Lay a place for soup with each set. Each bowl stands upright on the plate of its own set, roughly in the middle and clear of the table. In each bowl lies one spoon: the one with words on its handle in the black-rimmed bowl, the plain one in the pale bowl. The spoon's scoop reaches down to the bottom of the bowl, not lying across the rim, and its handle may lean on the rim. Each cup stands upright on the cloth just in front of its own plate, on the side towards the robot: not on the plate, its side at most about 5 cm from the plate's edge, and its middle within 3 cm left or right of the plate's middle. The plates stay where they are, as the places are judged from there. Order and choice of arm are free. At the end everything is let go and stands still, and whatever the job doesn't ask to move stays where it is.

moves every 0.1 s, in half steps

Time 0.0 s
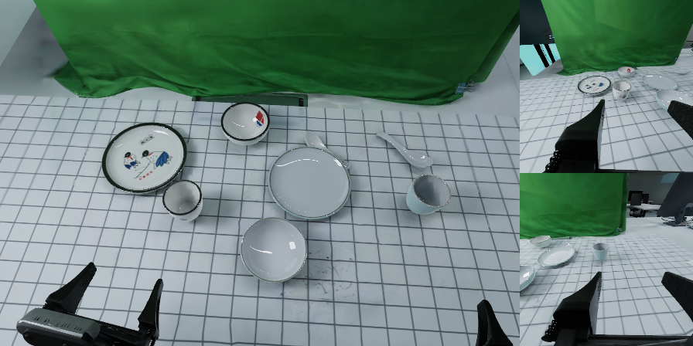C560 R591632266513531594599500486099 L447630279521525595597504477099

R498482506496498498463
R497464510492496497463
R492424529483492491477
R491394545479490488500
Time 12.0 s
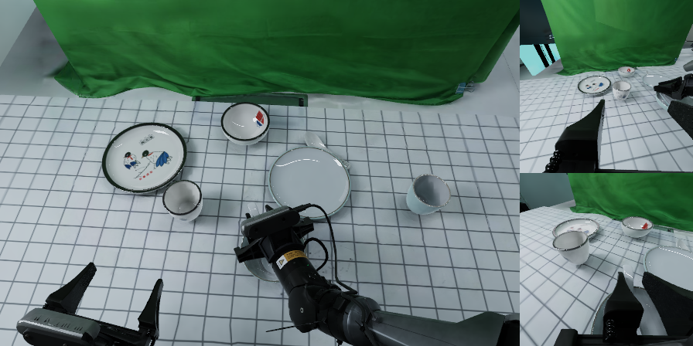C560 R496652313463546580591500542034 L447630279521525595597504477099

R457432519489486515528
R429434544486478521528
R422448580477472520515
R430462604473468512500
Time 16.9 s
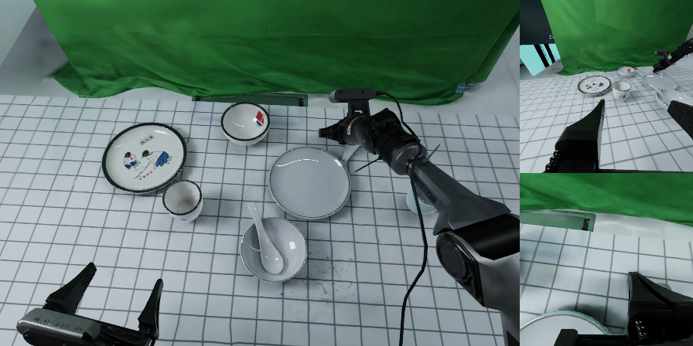C560 R548667371498581558600500504000 L447630279521525595597504477099

R579500482504538500500
R576502474502536500500
R558502474502528500500
R544502477502522500500
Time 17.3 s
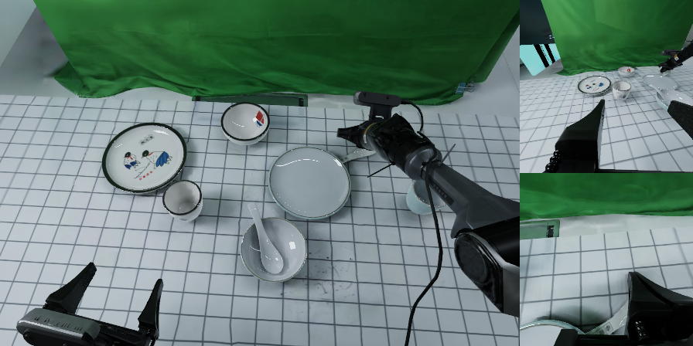C560 R560667367510581558599500483000 L447630279521525595597504477099

R523502486502512500500
R510502493
R496488502
R486474507
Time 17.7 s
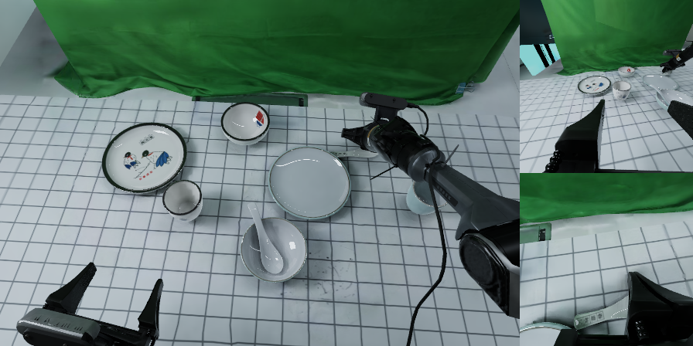C560 R562666366512581558598500479000 L447630279521525595597504477099

R486440507
R486412505
R488432499
R490462497
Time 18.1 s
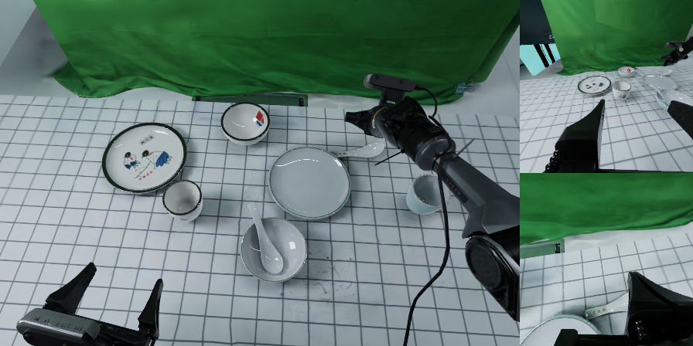C560 R561654368513580559598501478000 L447630279521525595597504477099

R490492495
R490504495
R490504495
R490504497
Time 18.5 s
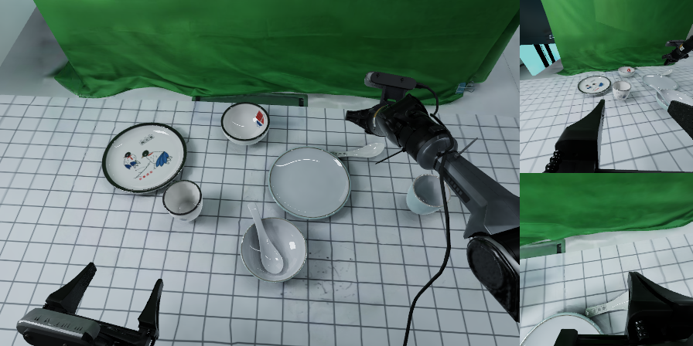C560 R561654368513580559598500478000 L447630279521525595597504477099

R492504497
R494502498
hold
hold
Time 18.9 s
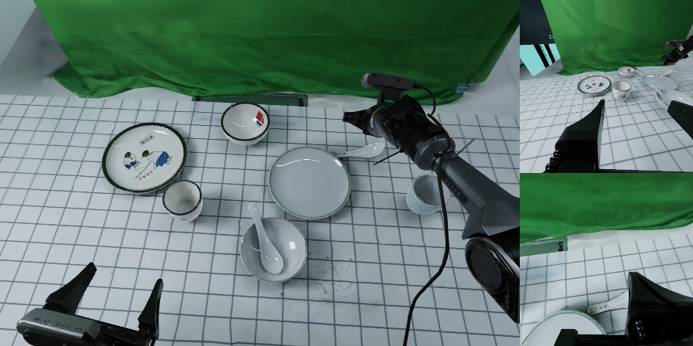C560 R560654368512580558598500479000 L447630279521525595597504477099

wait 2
R500502498500492500540
R498500496500484498540
R491500491498466498540
R491496489498452498531
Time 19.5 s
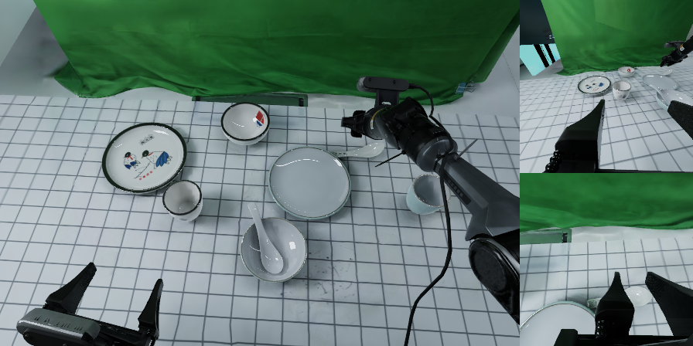C560 R558655366509581558599498488045 L447630279521525595597504477099

R493494486498440496517
R493494485498434496506
R491496483498428496500
R491496481498426496500
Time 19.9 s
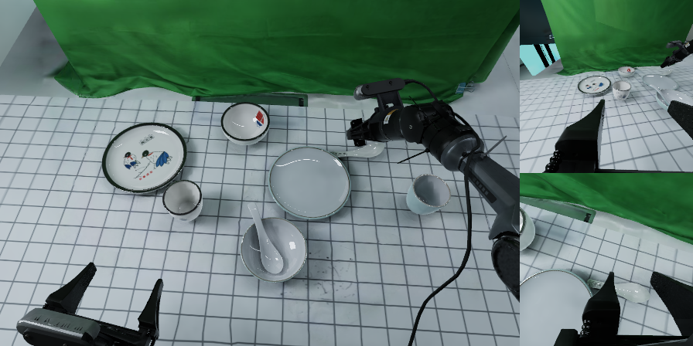C560 R556655363486584553595497530061 L447630279521525595597504477099

R488498477498424496500
R488500473496422494500
R488498473496420494500
R488504473494420494500
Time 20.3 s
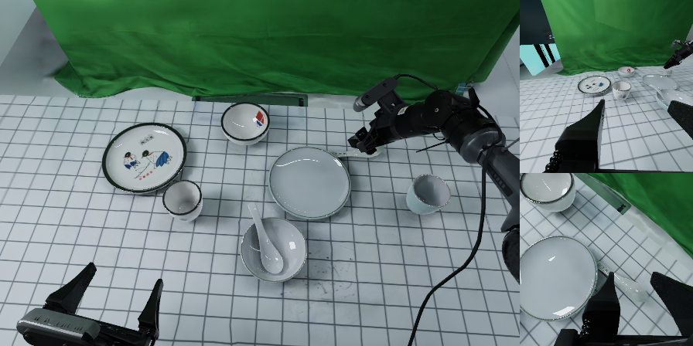C560 R553654359467585540573497568061 L447630279521525595597504477099

R490508471492424495500
R492510471492430497500
R496510476494446496500
R501508482494462498500
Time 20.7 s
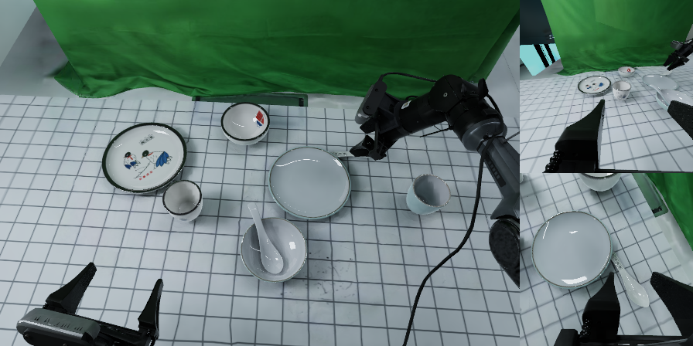C560 R551654355457587522543498590061 L447630279521525595597504477099

R503506490496480500500
R506506494496492500500
R508504497
R508504501
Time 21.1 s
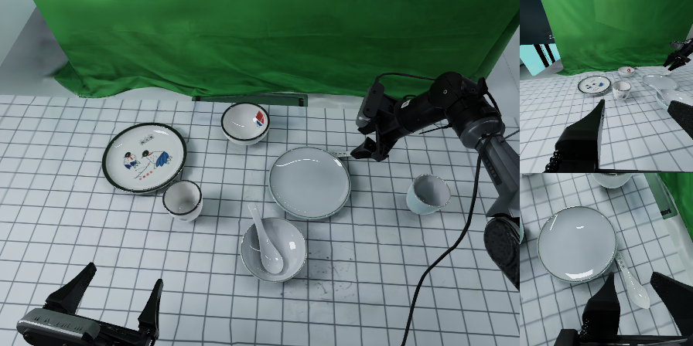C560 R550654354456588519536498593061 L447630279521525595597504477099

R508504501
R508504501
R506504500
R504504500
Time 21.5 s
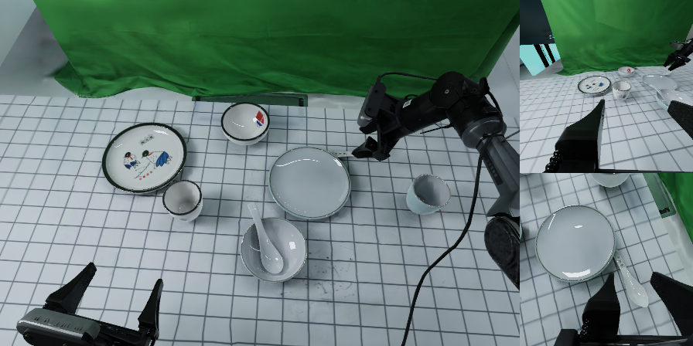C560 R551655355456588519537498593061 L447630279521525595597504477099

hold
hold
hold
hold
hold
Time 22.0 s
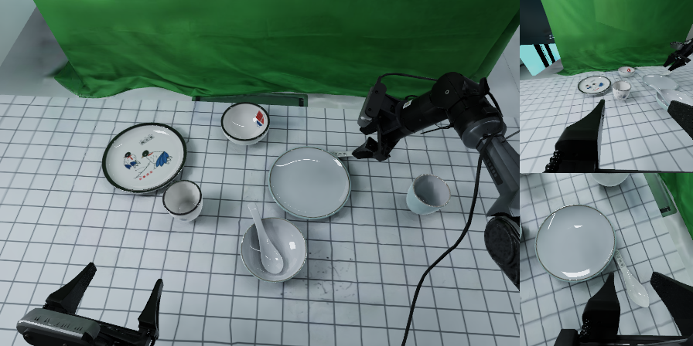C560 R551655355456588519537499593061 L447630279521525595597504477099

R496510500500500502483
R494522500500500502483
R488548503500498500491
R484572505
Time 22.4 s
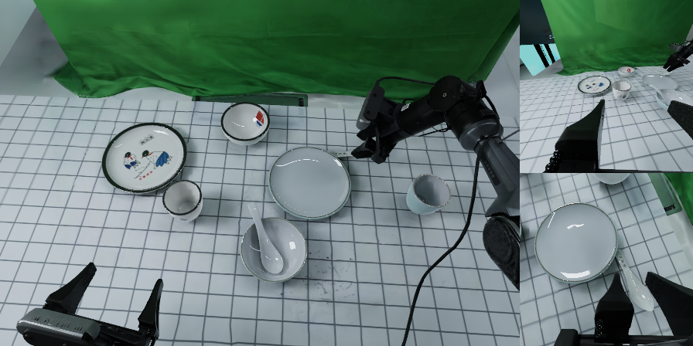C560 R551659354455587518537500593045 L447630279521525595597504477099

R483578507
R479572508
R478550506
R482532505
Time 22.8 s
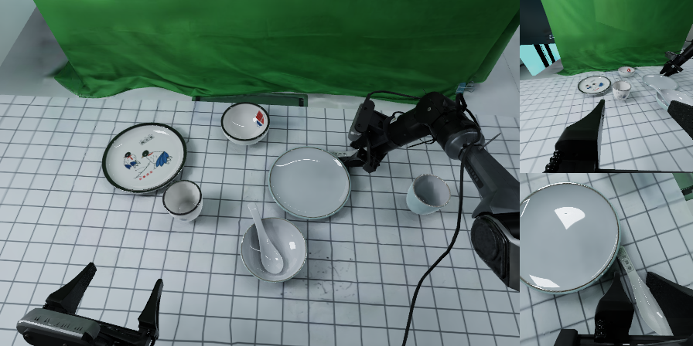C560 R550668355455587518537500593045 L447630279521525595597504477099

R486522501
R488524499
R490524497500498498483
R492524497500496498483
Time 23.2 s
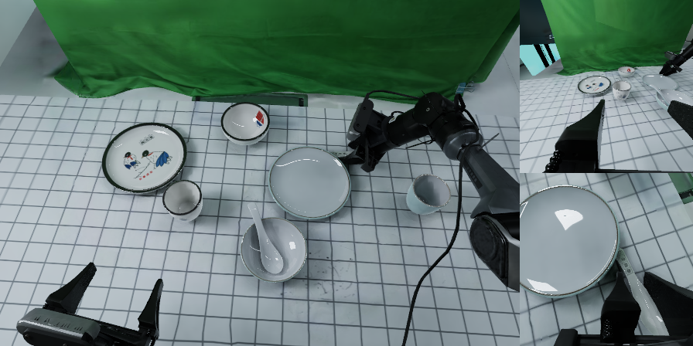C560 R549668356454587519537500593037 L447630279521525595597504477099

R492522497500496498491
R494524496
R494522496
R494522496
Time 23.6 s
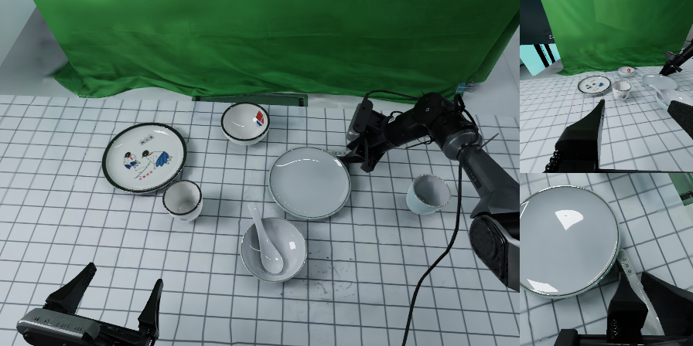C560 R549668356454587519536499593029 L447630279521525595597504477099

R496522496498500498472
R496520496498500498472
R498522496498500496484
R500522496498500496484
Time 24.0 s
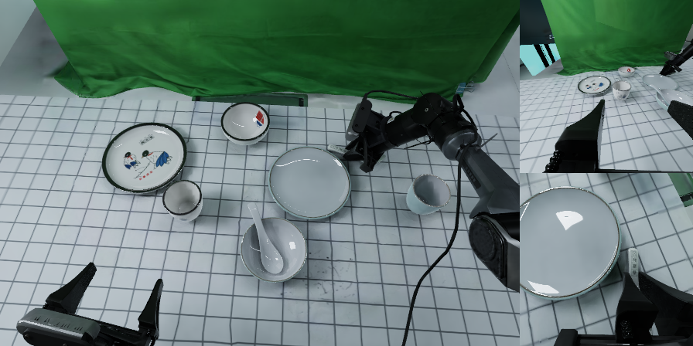C560 R548668356454587519536499593016 L447630279521525595597504477099

R500520496498500498484
R500502496
R500484496
R500464496
R500442494
R500446496
R498452498
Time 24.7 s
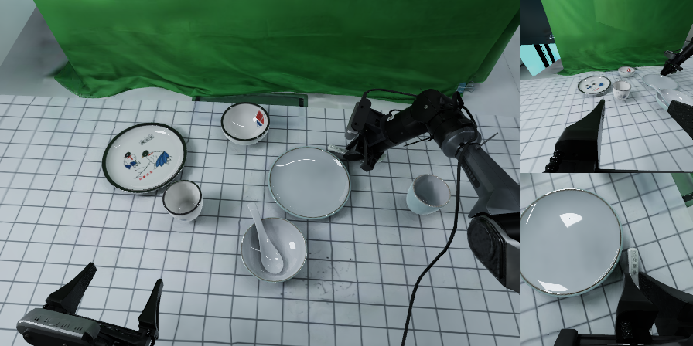C560 R548667355455588516536501593016 L447630279521525595597504477099

R498458502
R498460504
R498460504
R498460504
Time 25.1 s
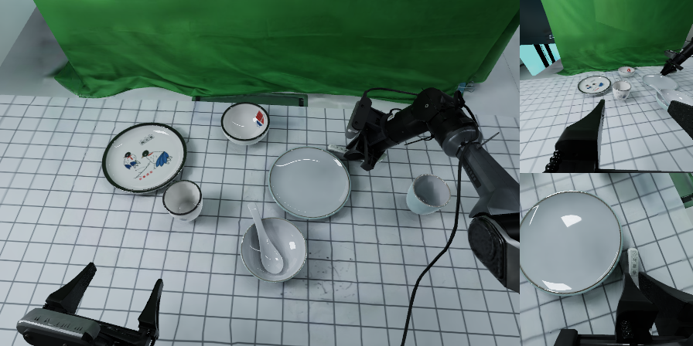C560 R548665355455588517536501593016 L447630279521525595597504477099

R498466504
R498478502
R500490502
hold
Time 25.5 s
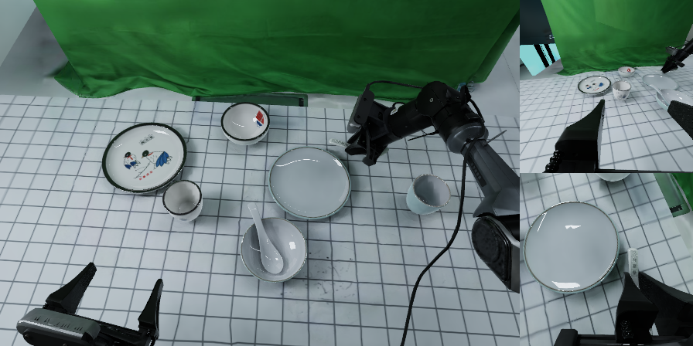C560 R548661356454587518536499593016 L447630279521525595597504477099

hold
R500504500
R500504500
R500504500
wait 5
R499496488
R496490478
